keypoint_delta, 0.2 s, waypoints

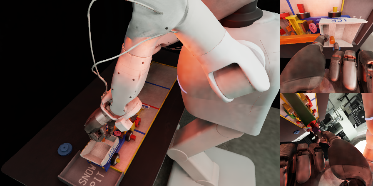R -25 548 693, 7 65 -76, 100 0 9, 12, tips -48 -83 193, -46 -102 194, -28 -77 96, -8 -81 90, 9 -89 81. L -146 628 418, 7 98 -16, -94 1 -35, 28, tips -52 75 195, -52 112 195, -29 79 95, -10 81 91, 9 87 82. Camera 765, 0 68 73, 100 0 0

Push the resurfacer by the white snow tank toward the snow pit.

R499500500514500500489500498t500500500i500500500m500500500 L500502500504500501496500499t500500500i500500500r500500500l500500500
